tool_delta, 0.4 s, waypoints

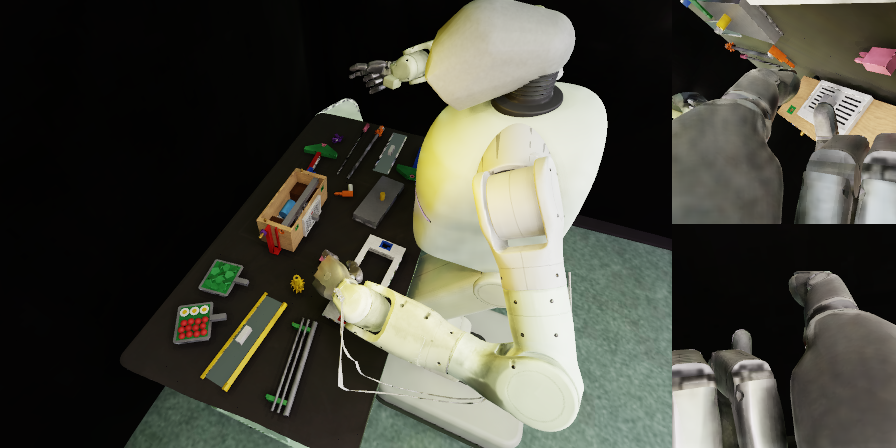R 60 593 1202, -100 5 -5, -1 -78 -62, 48, tips -36 -68 203, -33 -124 202, -15 -76 100, 4 -80 92, 22 -87 79. L 19 766 526, 26 67 69, -94 1 34, 22, tips -32 89 193, -31 117 192, -12 79 98, 5 80 91, 24 86 80. Camera 863, 0 76 65, 100 0 0

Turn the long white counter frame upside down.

R500500500500500500499t500500500i500500500l500500500 L554488492503535510502t500501500i500499500r500500500
